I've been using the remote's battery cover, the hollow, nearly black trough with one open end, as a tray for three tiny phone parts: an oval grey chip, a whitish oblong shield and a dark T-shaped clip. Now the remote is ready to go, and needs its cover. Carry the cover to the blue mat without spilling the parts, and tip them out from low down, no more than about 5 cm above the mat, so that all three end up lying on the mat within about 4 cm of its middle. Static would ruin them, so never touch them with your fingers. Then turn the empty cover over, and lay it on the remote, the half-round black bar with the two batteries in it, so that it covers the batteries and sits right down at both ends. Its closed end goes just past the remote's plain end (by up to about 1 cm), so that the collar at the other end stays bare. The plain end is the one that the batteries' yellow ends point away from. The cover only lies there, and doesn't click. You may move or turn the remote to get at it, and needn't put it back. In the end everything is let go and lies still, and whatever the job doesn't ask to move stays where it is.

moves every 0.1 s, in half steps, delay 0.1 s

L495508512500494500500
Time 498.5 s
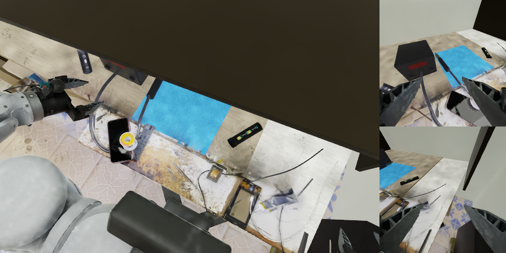C571 R610668237510560579599499488082e552599136 L434665335562557553563503423083e378584238

L490518523498490501500
L477536546496472500500
L467548562496456500500
L460560571493446499492
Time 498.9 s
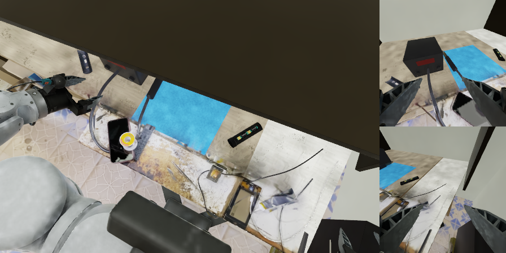C571 R610668237510560579599499488082e552599136 L428671344550558564578502437083e378588243

L454564576492442497492
L452566577493440499491
L453564574491438500495
L459562572491440500493
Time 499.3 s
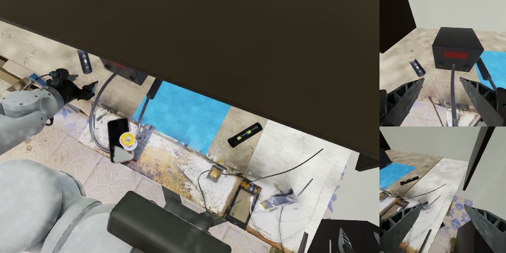C571 R610668237510560579599499488082e552599136 L416684359516563576598499479071e378595256

L461558572494440501495
L470552563494446501494
L478544557494454501500
L483532545496466502500
